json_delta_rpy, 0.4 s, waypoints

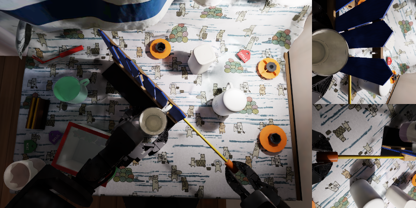R 59 -197 114, 50 21 -84, 69 -68 24, 20. L 191 37 136, 53 -53 -67, -70 -71 1, 80. Camera 157 24 691, 15 2 -99, 2 -100 -1

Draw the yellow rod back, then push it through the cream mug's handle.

{"right": {"position": {"x": -11.8, "y": -8.5, "z": -0.7}, "rotation": {"roll": -1.7, "pitch": -2.0, "yaw": -0.1}, "grip": 0.15}, "left": {"position": {"x": 0.2, "y": -0.2, "z": 0.0}, "rotation": {"roll": 0.3, "pitch": 0.0, "yaw": -0.8}, "grip": 0.38}}
